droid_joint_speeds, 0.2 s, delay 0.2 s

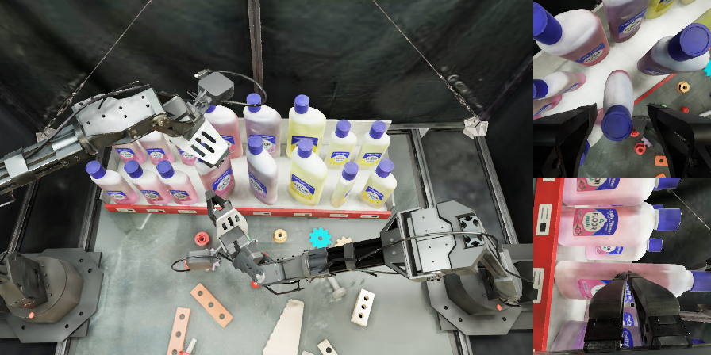R joints 0 36 3 -109 58 42, 182 111 136, 80 58 -13, 10 8 99, 0. L joints 27 1 -3 9 73 -22, 235 102 240, 25 -22 -94, -64 -77 1, 52. Camera -140 -20 875, 44 1 -90, -1 -100 -2

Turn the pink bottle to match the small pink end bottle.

[0.00, -0.01, 0.03, -0.01, 0.01, 0.02, 1.00, 0.00, 0.00, 0.19, 0.01, -0.19, -0.03, 0.00]
